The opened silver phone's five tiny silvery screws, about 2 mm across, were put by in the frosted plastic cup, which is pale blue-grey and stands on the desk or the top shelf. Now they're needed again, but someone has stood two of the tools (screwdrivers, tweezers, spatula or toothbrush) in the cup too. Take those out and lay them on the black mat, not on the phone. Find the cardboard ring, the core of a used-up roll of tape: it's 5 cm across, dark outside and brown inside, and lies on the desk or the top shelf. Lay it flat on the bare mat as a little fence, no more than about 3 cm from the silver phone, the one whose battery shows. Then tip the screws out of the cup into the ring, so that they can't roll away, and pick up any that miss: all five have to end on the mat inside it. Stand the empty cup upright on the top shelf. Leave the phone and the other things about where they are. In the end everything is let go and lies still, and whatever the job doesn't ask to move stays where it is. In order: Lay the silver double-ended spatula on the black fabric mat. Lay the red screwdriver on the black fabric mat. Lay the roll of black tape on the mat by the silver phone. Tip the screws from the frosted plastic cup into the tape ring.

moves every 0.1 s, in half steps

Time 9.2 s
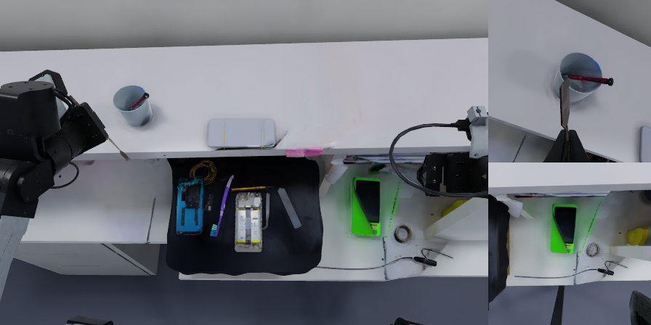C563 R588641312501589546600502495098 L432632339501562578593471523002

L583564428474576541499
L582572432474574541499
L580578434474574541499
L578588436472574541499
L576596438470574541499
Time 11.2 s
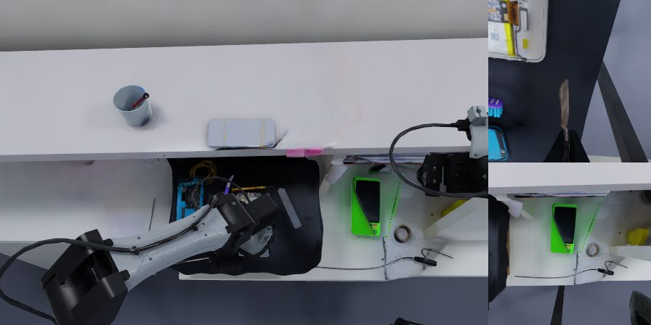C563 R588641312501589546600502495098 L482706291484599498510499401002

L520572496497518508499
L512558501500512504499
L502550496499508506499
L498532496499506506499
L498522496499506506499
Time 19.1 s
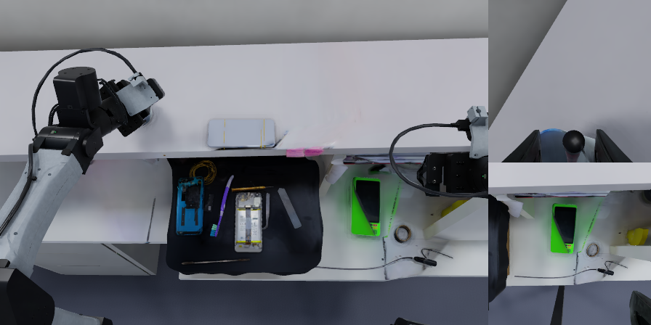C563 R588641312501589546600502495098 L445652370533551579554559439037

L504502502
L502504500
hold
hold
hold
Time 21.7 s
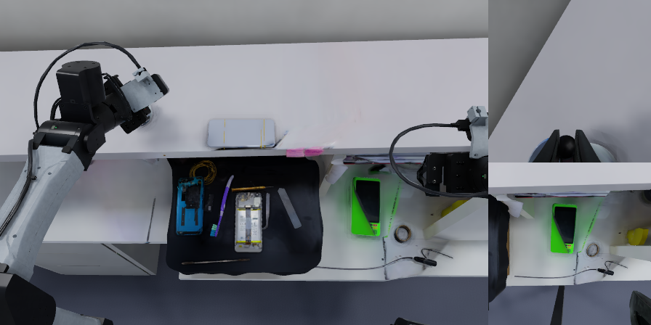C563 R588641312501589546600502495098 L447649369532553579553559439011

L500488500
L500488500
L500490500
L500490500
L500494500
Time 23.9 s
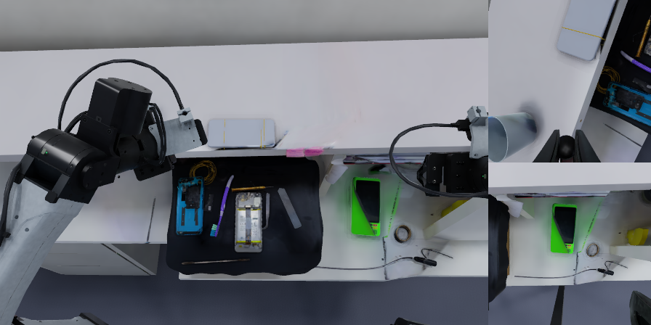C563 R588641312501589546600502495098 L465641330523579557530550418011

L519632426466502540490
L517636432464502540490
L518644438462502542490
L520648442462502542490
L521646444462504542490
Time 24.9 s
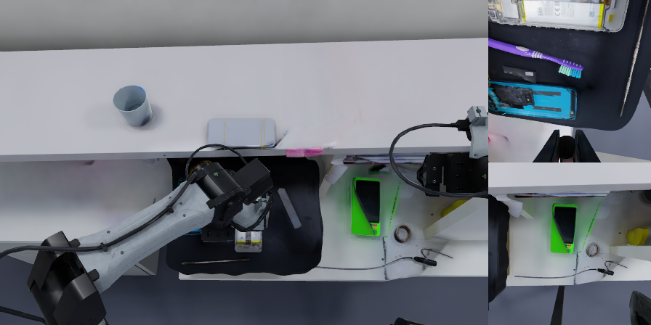C563 R588641312501589546600502495098 L480691306482597513501514401011

L505624451467504533490
L500612456472502527490
L497596468481500516490
L496590476487500509490
L488576481491498507490
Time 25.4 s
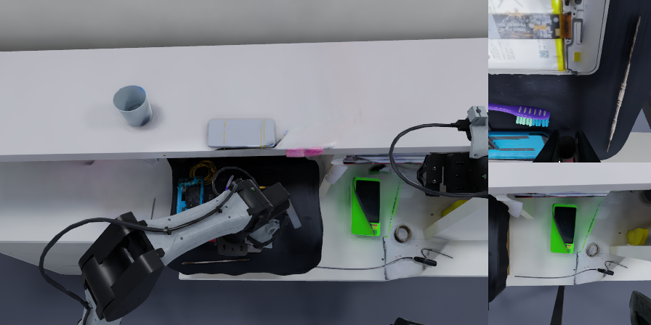C563 R588641312501589546600502495098 L482709301471595504497503400011

L484566481491498507490
L484546481490498505490
L482534482490500505490
L482528480491500507490
L482526482491500507490
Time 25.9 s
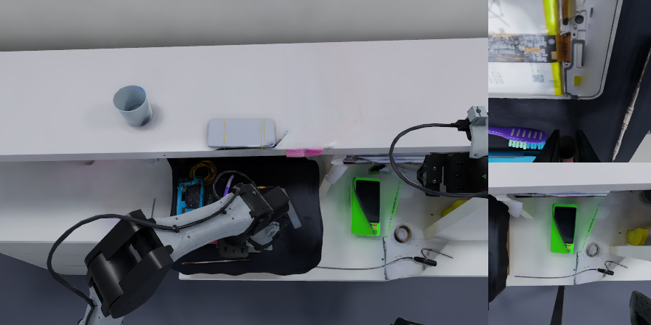C563 R588641312501589546600502495098 L483713301471596504498503400011

L482524482493500507490
L482526482493500507490
L485520485492500505490
L491512491
L498504496
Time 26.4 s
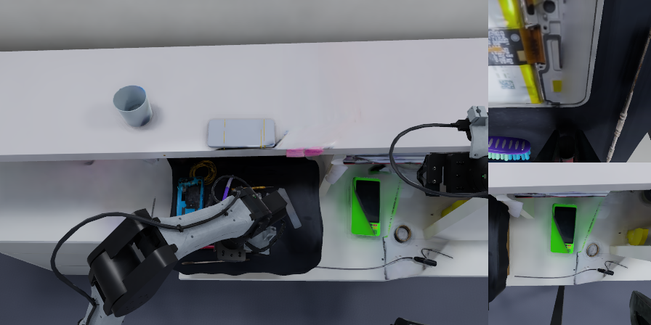C563 R588641312501589546600502495098 L481716299468595500498500400011

hold
hold
hold
L498500500500500500514
L498500500500500500513
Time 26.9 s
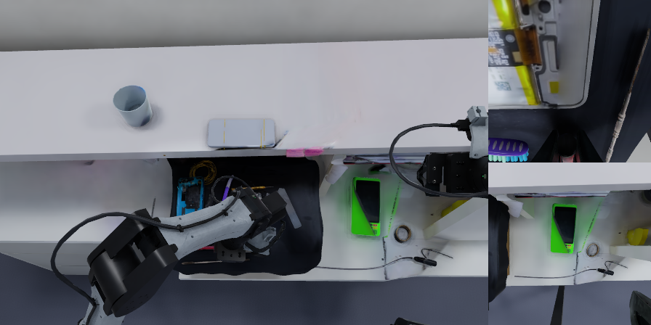C563 R588641312501589546600502495098 L480716299468595500498499400018

L498500502500500500510
hold
hold
hold
R502512496500500500470 L504480504502500498500
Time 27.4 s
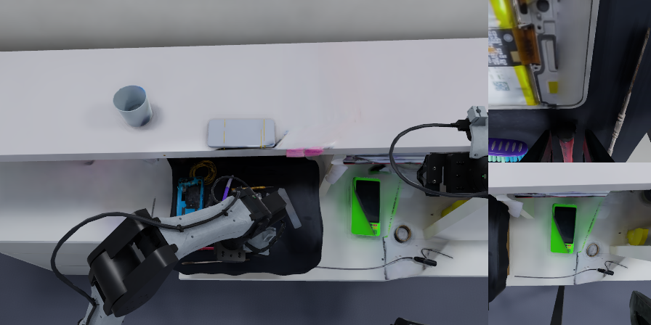C563 R588641312501589546600502495090 L480716299468595500498499400023

R503526494502502500470 L509462507504500496500
R509552491502504500486 L511434509505500493500
R513568491504506500500 L513406513507500491500
R521594488504508500500 L501388526516492480540
R525612488504508500500 L485380536525484471540
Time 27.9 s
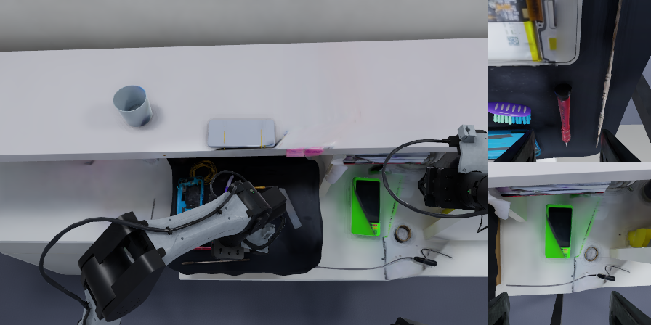C563 R591655312503587550600501491069 L480706299470595501499500400053

R525624484502508500500 L465380550534474462540
R525628484504508500500 L449390555538468458537
R523628484504508500500 L444402562542462454524
R523628484504508500500 L440408564542460454507
R523632486502508502500 L438418562541460452500
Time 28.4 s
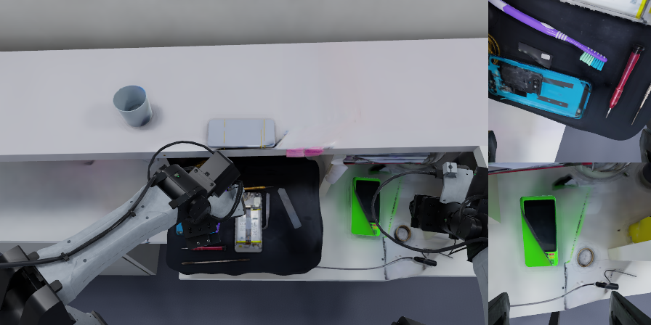C563 R597683310510584553599499483069 L470688313498597524525524406098

R523634486500508502500 L438426560541460452500
R519636484500506504500 L439434554539460452500
R516640480498506504500 L441438552537460450500
R514642479499506506500 L441442552537462448500
R514640479499506506500 L441444552537462448500
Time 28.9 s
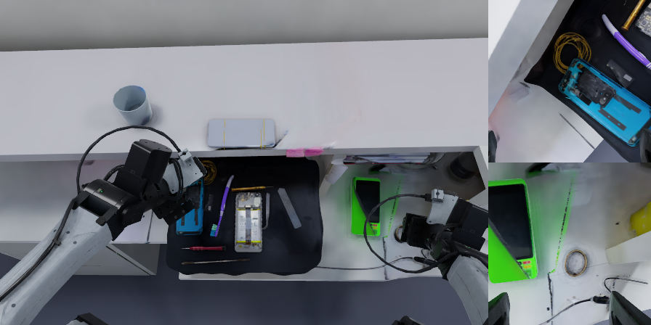C563 R604710310516580557597498475069 L458676328518581556560536428098

R512640475499506506500 L443446550537462448500
R509638473499506506500 L445448550535464446500
R503624472497504508500 L445452550535464444500
R499610472495502509500 L445454550535464444500
R498576482497500506500 L448466547531464447500
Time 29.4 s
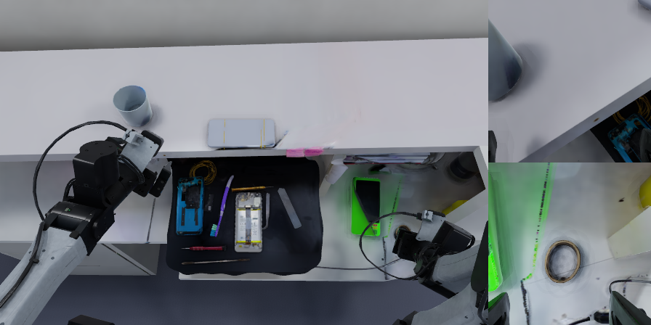C563 R609734308520579558595498469069 L445667343523551583586529458098

R497554488499500506500 L450476547527466447500
R495526494 L454480543523468451500
R493514495 L456486541520472454500
R494504499 L463490532514476460500
R494504499 L467488527513478465500
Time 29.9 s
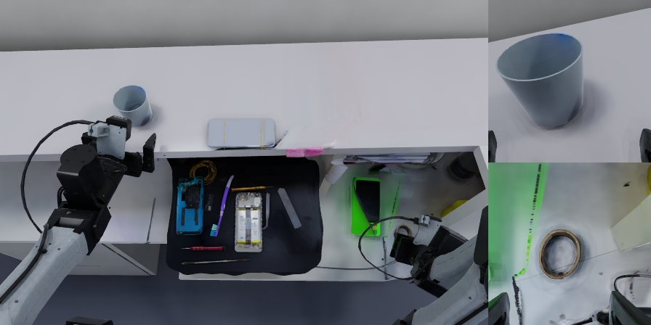C563 R609739307520579557595498468069 L437661354517527595597510480098

R494504499 L474480519513484473500
R494504499 L475472514512486479500
R494502499 L483480508507490485500
R496502498 L488486503503492490500
L490488503503492494500
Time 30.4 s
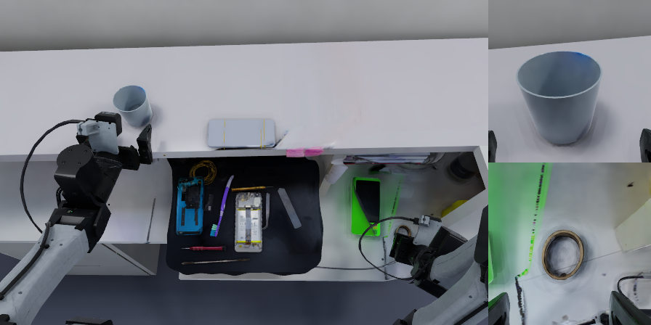C563 R609739307519579558595500469069 L435658356515520597599501485098

L488488503504494496500
L490490503502494496500
L490492503502494498500
L492492503502494498500
L494492501
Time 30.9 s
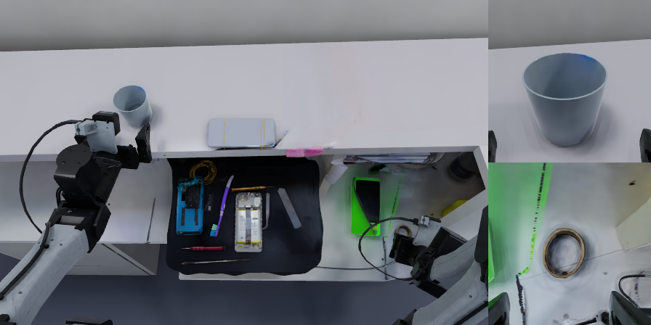C563 R609739307518579558595500470069 L434658356513520597599499487098

L496492500
L498492500
L500492500
L500492500
L500492500
L500492500
L500492500
L500492500
L500492500
L500492500
R505508508 L500492500
R508518515 L500494500
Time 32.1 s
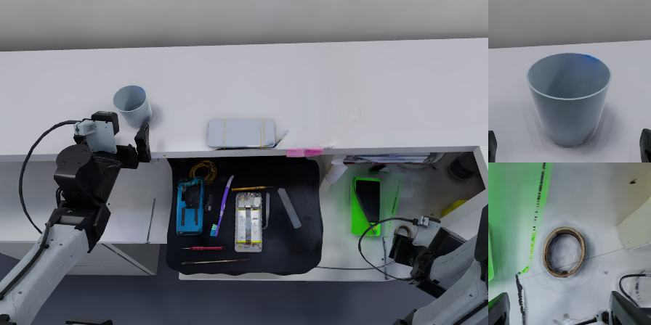C563 R608741307518580558595501470069 L434658356512520597599499488098

R513532529 L502494500
R518536540 L502494500
R516530537 L502494500
R511526531 L502494500
R509520531
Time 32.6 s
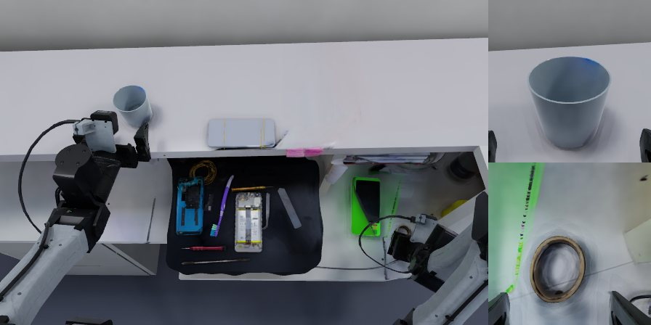C563 R611748311518580558595501470069 L434657356512519597599499488098

R509518529
R509514527
R509512525
R506508520
R504508520
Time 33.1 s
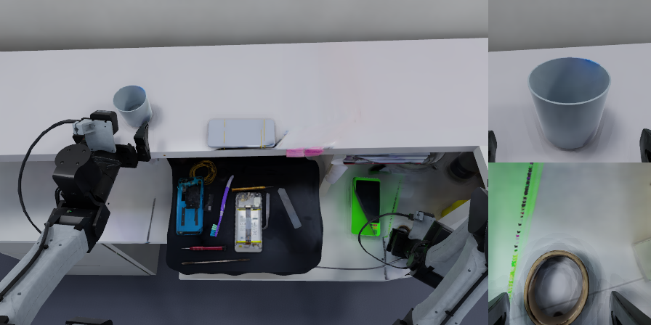C563 R612751314517580558596501470069 L434657356512519597599499488098

R504510520
R504512522
R506508520
R504504516
R503500514
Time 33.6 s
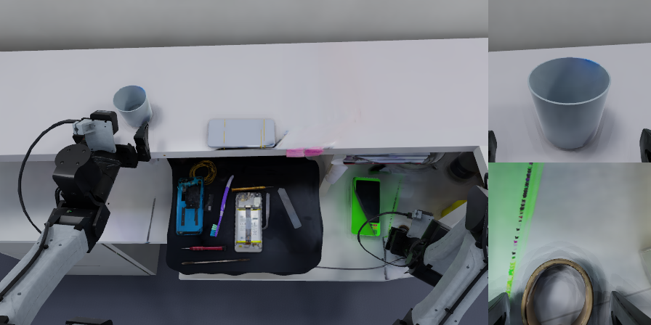C563 R612753316517580558596501471069 L434657356512519597599499488098

R503500512
R503498512
R503498512
R503498508
R502500504
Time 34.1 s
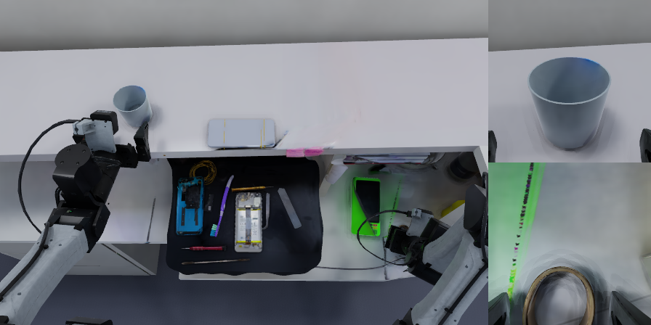C563 R612753317518579558595501470069 L434657356512519597599499488098

hold
hold
hold
hold
R500500500500500500495
R500500500500500500495
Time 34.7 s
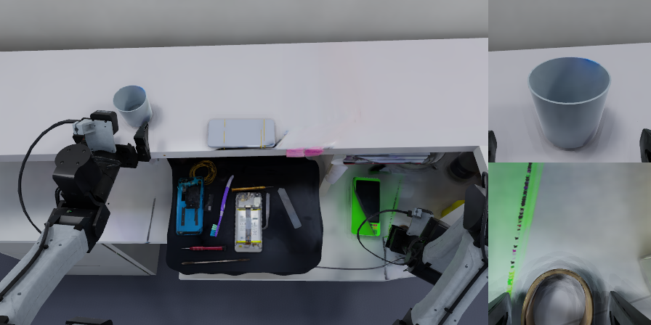C563 R613753317518579558595501469066 L434657356512519597599499488098

R500500500500500500491
R500500500500500500491
R500500500500500500491
R500500500500500500491
R500500500500500500491
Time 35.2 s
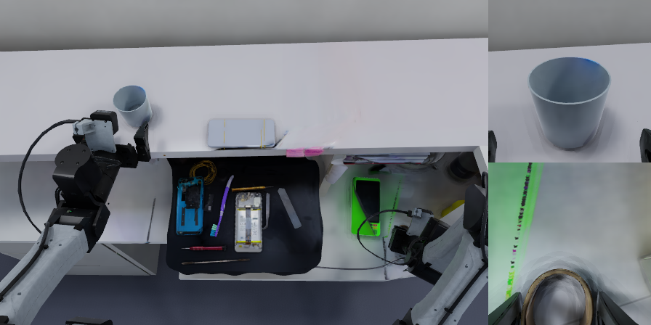C563 R613753317518579558595501469050 L434657356512519597599499488098

R500500500500500500491
R500500500500500500491
R500500500500500500491
R500500500500500500491
R498500500500500500495
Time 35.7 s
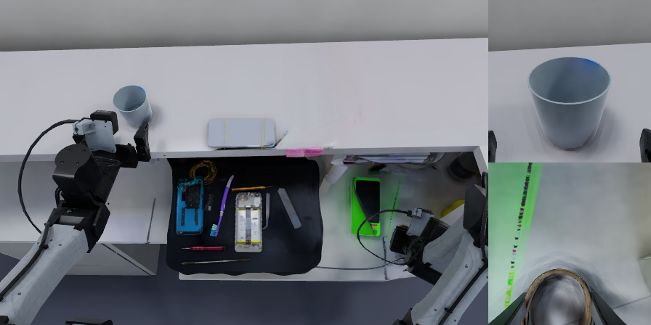C563 R613753317518579558595501469041 L434657356512519597599499488098

R500500500500500500495
R498486498500500500495
R498472496500500500506
R494444497500498500500
R492416503504496498500
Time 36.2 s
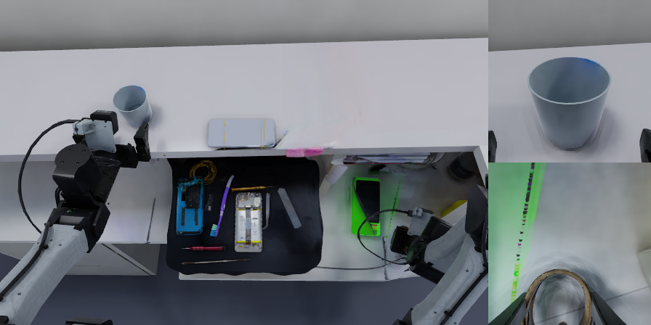C563 R612749316517581556595501470041 L434657356512519597599499488098

R475408509508486495500
R457416508508478495500
R450436503504476498500
R442440502504472498500
R434440502506468499500
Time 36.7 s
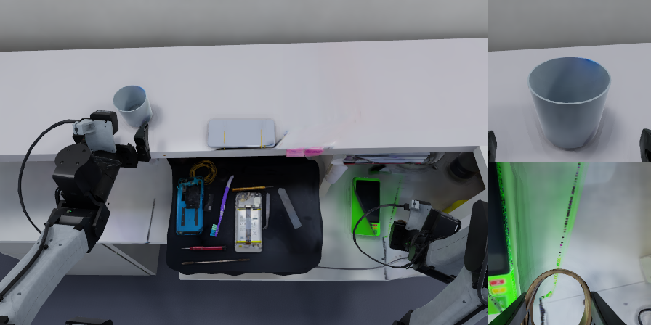C563 R603736316512581558598500480041 L434657356512519597599499488098

R424436503506464499500
R446452503506472499500
R447450509508472499500
R440448508506470499500
R429434515510466499500
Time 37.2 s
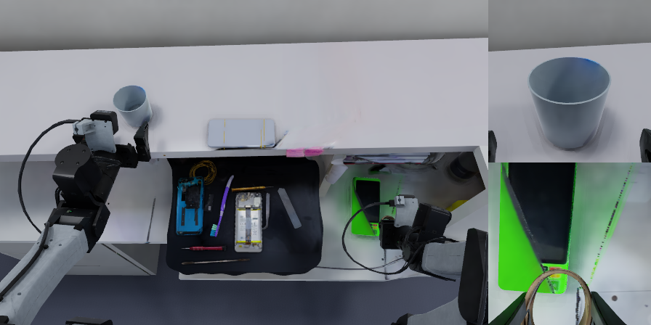C563 R591727316501581559600500498041 L434657356512519597599499488098

R447444517512472499500
R447444515510472501500
R439442512508470501500
R428428519512466501500
R446436523514472501500
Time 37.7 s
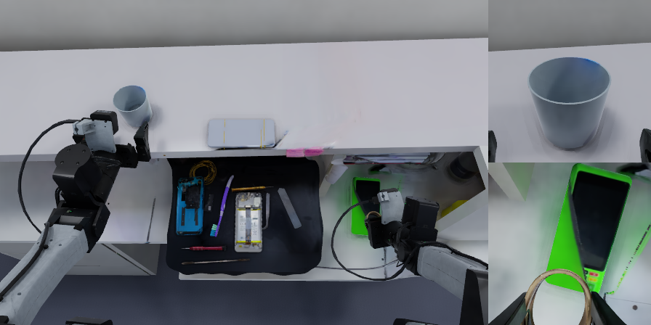C563 R579718317491580559599500516041 L434657356512519597599499488098

R443440518512472501500
R435440510508470501500
R423432512510464501500
R447440517512474503500
R445444511510472503500 L501504508
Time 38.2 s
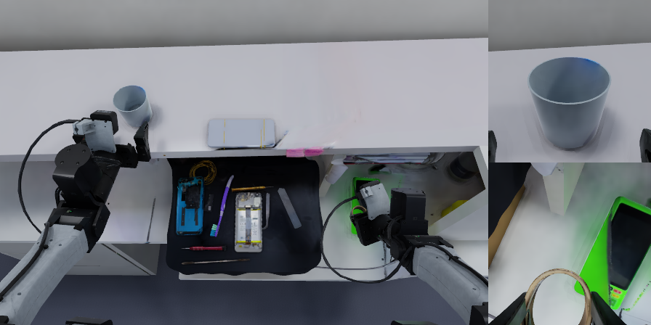C563 R568710317481580557595500532041 L434657356512519597599499488098

R434446504508470503500 L502508516
R420436504510464503500 L504510524
R416432504511462505500 L506520538
R414436500511462505500 L506526546
R418442500509462505500 L507528548
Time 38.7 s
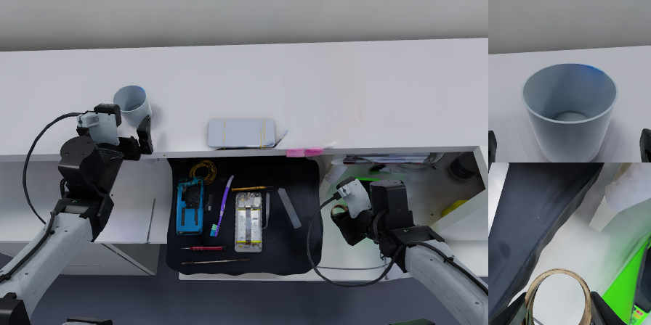C563 R553703316469580551586500551041 L434658362512518598599499488098

R415454492506462503500 L507528548
R412462489504460504500 L507524548
R418472486502464504500 L506520544
R422484480502464504500 L506518536
R419492470502464504500 L505516528
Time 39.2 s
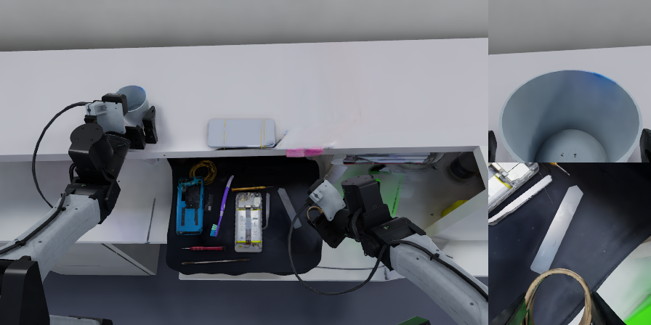C563 R537699313459580543572500570041 L435661370512519597599499488098

R420496468500464504500 L504514524
R422502465503464506500 L504514518
R422506467503464506500 L503514512
R428508467503466506500 L503514508
R445524469500472504500 L503512506
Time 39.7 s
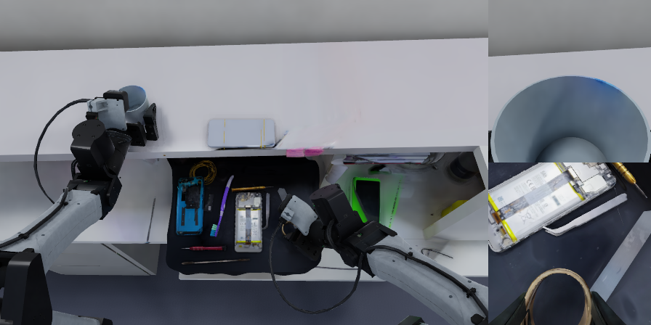C563 R522703306450580533555500583041 L436661372512519598599499488098

R455530476500478504500 L503514506
R471532475498482502500 L503514506
R488538475496488500500 L503512506
R494534480498490502500 L502506504
R496534484496492502500
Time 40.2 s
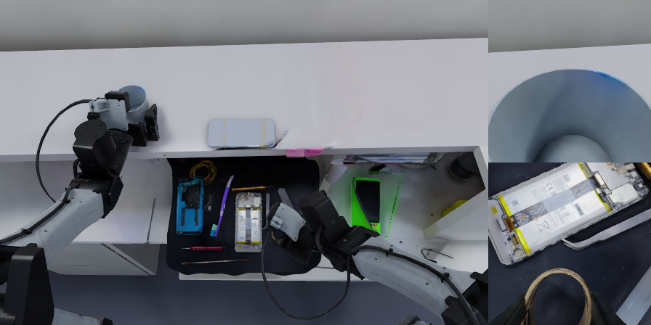C563 R517709305448580531550499587041 L435663373511519597599499489098

R498530482496492502500
R496526484496492502500
R498516484498492502500
R497516486498492502500
R495516486498492504500
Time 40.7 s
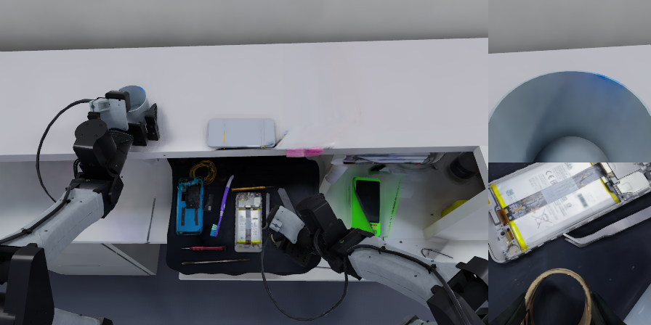C563 R517712305448580530550499587041 L436663373512519597599499488098

R495520488498494504500
R497518486498494502500
R498512484498494502500
R499506486498494502500
R499504486498494502500
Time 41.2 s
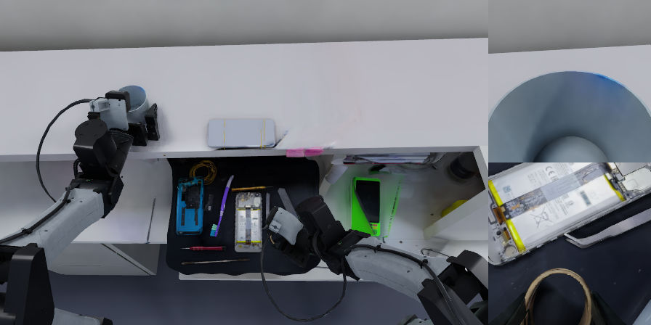C563 R517715305447579530549499587041 L436663373512519597599499488098

R499504488498494502500
R499504488498494502500
R499502490498494502500
R499500492
R500498496
hold
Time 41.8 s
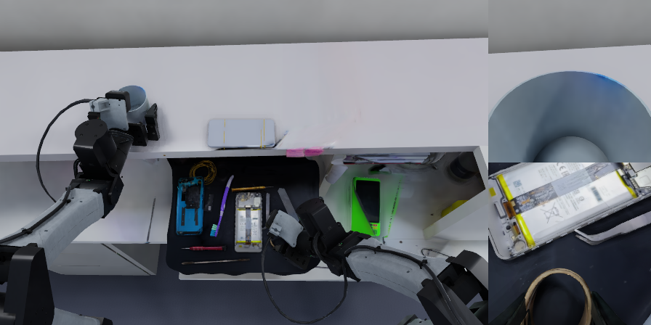C563 R517715303446579528547501588041 L436663373512519597599499488098

hold
hold
hold
R500498502500502500517 L500500500500500500495
R500498502500502500517 L500500500500500500495
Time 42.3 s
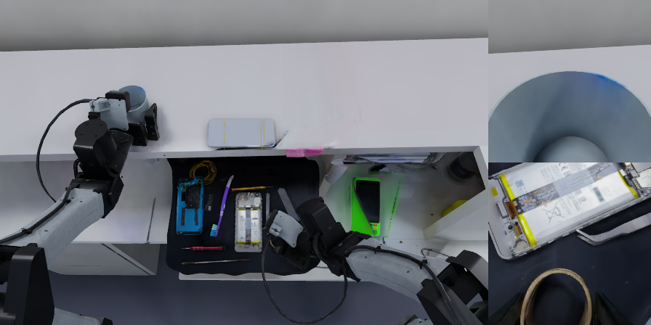C563 R516715303446579528546501589052 L436663373512519597599499488095

R500498502500502500510 L500500500500500500493
L502500500500500500493
L500500500500500500493
L500500500500500500493
L500500500500500500493
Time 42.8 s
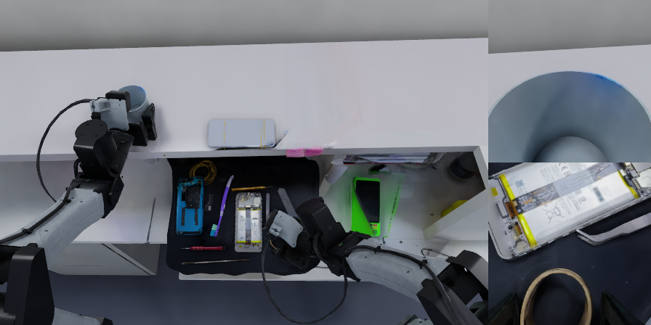C563 R516715303446579528546501589057 L436663373512519597599499488082

L500500500500500500493
L500500500500500500493
L500500500500500500493
L500500500500500500493
L500500500500500500493
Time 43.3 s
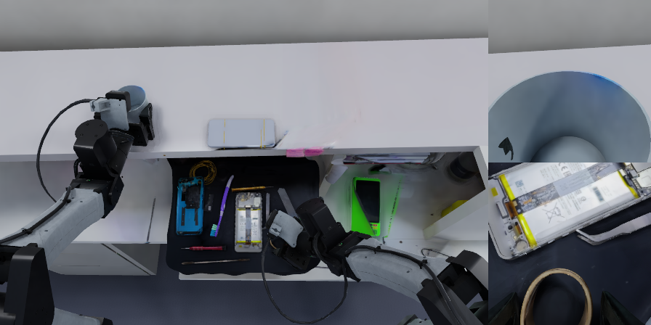C563 R516715303446579528547501589057 L436663373512519597599499488072

L500500500500500500493
L500500500500500500495
L500500500500500500495
R497480506504500502515 L500476500502500500506
R495464511506500503515 L500450500506500499500
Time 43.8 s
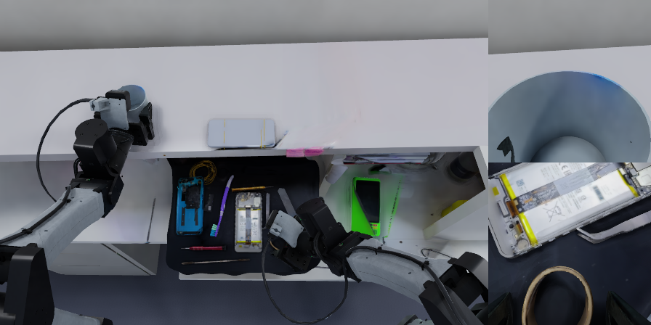C563 R517714302446579528547501588068 L436662373512519597599499488071

R493448513506500503507 L503428494
R491440515506500503500 L505412485504500498500
R499420514506504503500 L524416455499496494500
R507406513504508502500 L542422432497494492500
R535416513502524500500 L561434408491490487500
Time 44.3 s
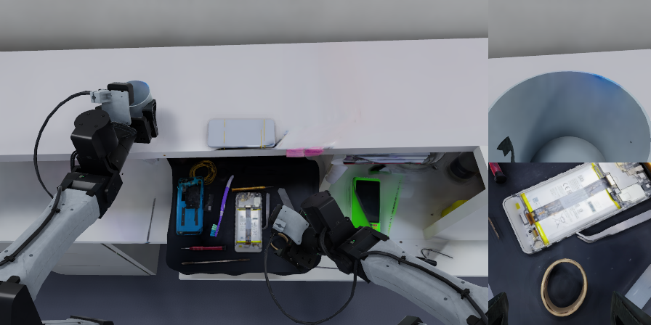C563 R519702301447580528549502587071 L443654366513527596599498487071

R560434516500538498500 L564438397488484485500
R580450516496548496500 L566446395486480481500
R583452522498552496500 L564452395486476479500
R583450524498554498500 L565484403482472480500
R583450522498554498500 L568510411478470482500
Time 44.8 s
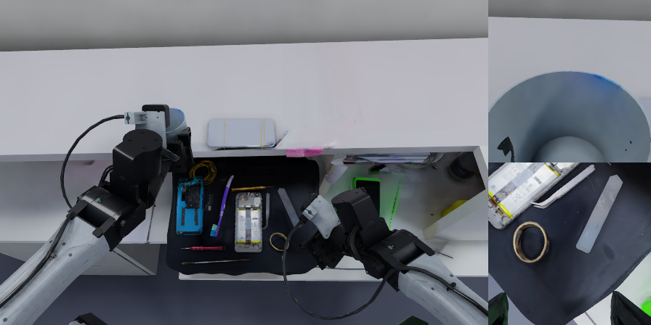C563 R535692301461584538573503569071 L464651344512544589599490492071

R584452520498554496500 L568526417478468480500
R586454518497554494500 L569532423480466478500
R588454517497554494500 L571542427480464478500
R590454517497554494500 L571546429480464476500
R590456517497552494500 L576550432480466476500
